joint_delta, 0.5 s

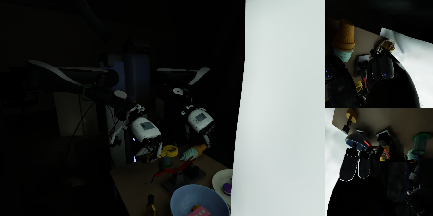R joints -19 -52 34 -76 -43 22, 392 -120 104, -4 62 -78, -100 -4 2, 17, tips 49 90 60, 51 49 64, 27 74 -2, 39 71 -18, 48 69 -36. L joints 19 -65 36 74 73 -15, 390 148 87, 4 -14 -99, 99 11 3, 75, tips 29 -131 64, 35 -25 75, 25 -74 9, 40 -72 -4, 57 -69 -15. Camera 821 -345 411, -81 53 -25, 55 84 0

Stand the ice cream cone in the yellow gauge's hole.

R500500500500500500483t500500500i500500500m500500500l500500500 L506506468494516509506t500500500i500499500
